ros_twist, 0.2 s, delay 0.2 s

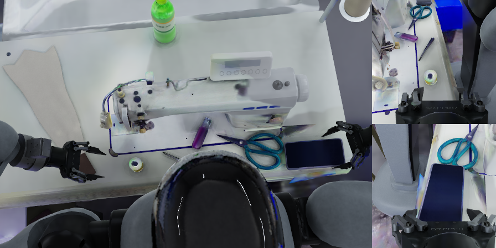R 187 -396 29, -10 58 -81, 99 14 -2, 92. L 201 231 112, -9 -66 -75, -99 14 0, 58. Camera -5 31 1259, 25 -3 -97, -10 -99 0

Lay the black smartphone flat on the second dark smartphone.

right_twist: {linear: {x: 0.000, y: -0.001, z: -0.017}, angular: {x: 0.00, y: 0.00, z: 0.00}}
right_gripper: {position: 0.059}
left_twist: {linear: {x: 0.000, y: 0.000, z: 0.000}, angular: {x: 0.00, y: 0.00, z: 0.00}}
left_gripper: {position: 0.058}
